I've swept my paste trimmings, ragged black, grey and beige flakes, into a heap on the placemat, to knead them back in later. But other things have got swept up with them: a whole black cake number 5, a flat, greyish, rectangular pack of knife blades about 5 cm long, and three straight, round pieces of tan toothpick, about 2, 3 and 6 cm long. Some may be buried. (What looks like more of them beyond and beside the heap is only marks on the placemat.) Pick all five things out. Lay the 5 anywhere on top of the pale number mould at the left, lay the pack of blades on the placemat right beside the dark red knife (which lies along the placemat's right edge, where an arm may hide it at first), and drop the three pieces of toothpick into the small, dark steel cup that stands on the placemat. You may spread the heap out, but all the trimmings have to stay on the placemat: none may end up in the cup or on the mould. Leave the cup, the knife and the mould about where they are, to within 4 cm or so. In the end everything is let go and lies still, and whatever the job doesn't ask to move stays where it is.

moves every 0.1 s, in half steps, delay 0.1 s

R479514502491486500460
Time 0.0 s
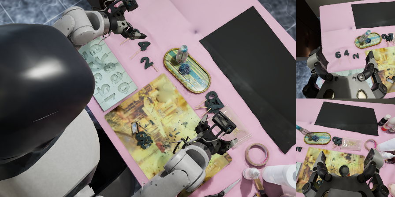C576 R564749291558557559571501430121e473746209 L494746387573557538547499411121e388742323

R457526505480474499460
R448534505476468499460
R448534505477466497460
R449534503477466497460
R446534504476468499460
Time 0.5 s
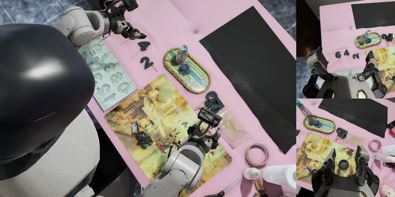C576 R554755293544566561585490449053e476745203 L494746387573557538547499411121e388742323

R448532505476468499464
R448532505476466499478
R450530506477466497492e541486474
R450532506477468497500e547484475
R452534502477466497500
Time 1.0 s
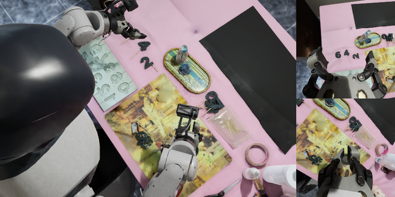C576 R540764294528578556596482479009e482742197 L494746387573557538547499411121e388742323

R451532504477466497500
R451532504477468497500
R450532506476466499500e555484499
R450532506476466499500e564480499
R457530500478468495500
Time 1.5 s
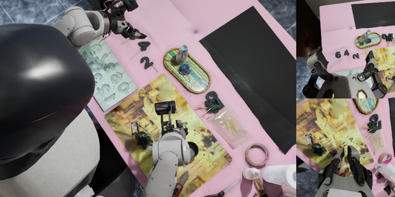C576 R526772296513589544597480512009e493739197 L494746387573557538547499411121e388742323

R453530503477468497500
R451532504476468499500e555484524
R450530510479466498500e586464521
R460530504478468495500
R461530502478468495500
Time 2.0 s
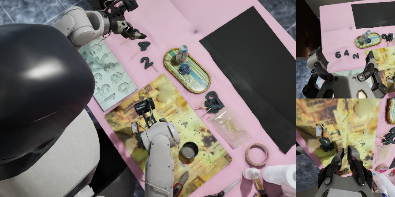C576 R513781297503596528589484544009e507735202 L494746387573557538547499411121e388742323

R458530503477468497500e580454554
R479518501486482497500e560460537
R489514503489484495500
R479520501486482497500
R468520506487480500500e529478549
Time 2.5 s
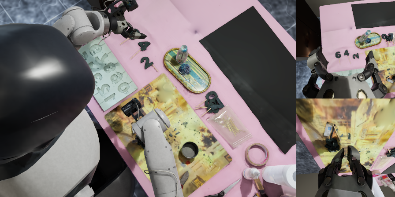C576 R504787297500599513577492563009e521727211 L494746387573557538547499411121e388742323

R484510505492488498500e529476535
R490506506495490497500
R489508503494490499500
R485510503494490499500e516482531
R487508503494490499500e524474532
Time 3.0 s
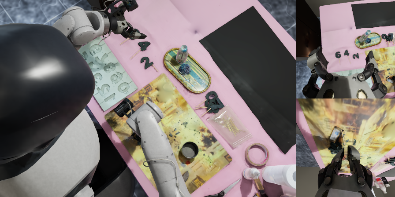C576 R499790297500600505569497572009e525723220 L494746387573557538547499411121e388742323

R492506503495490497500
R491506504494492499500
R487508503494492499500e513480531
R494504504498494499500e515478523
R503500504
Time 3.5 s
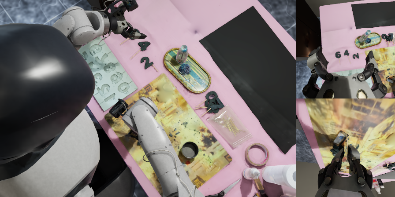C576 R496792297500600500564500577009e528719226 L494746387573557538547499411121e388742323

hold
hold
hold
R500504504
R501506507
R499512506e512480520
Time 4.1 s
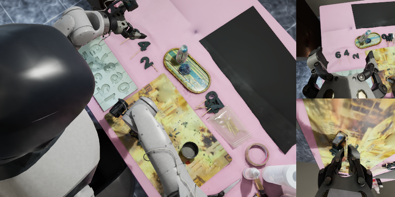C576 R496793298500600500564500577009e529718227 L494746387573557538547499411121e388742323

R499516502e516472522
R504518500
R502518501
R500514500e508484515
R496510498e511478517
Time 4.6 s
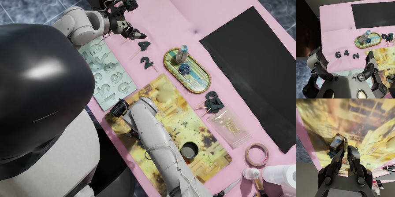C576 R496797299500600500564500577009e531715230 L494746387573557538547499411121e388742323

R504504500498498499491
R502500501498500499491
hold
hold
hold
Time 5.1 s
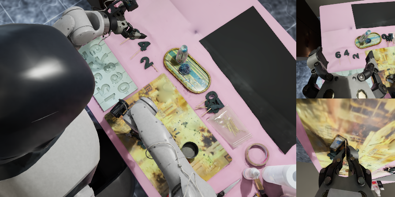C576 R496798299500600500564500577001e532712232 L494746387573557538547499411121e388742323

hold
R500482500
R500464500
R503454504
R504452502e522454509
R504472502e520460510
R509490505
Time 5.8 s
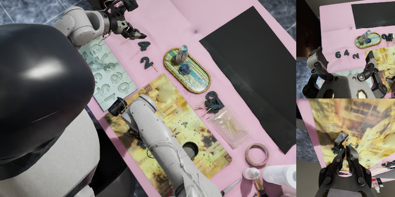C576 R496789298500600499564501577001e535707233 L494746387573557538547499411121e388742323

hold
hold
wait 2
R524494488508504506499
R551486475516510513499
R567484465514512512499
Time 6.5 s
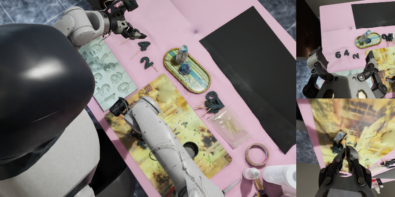C576 R498788298497600504565499576001e537704229 L494746387573557538547499411121e388742323

R567484465514512512499
R566482464516512513499
R566484464512514511499
R567486462512514511499
R568486463515512514499
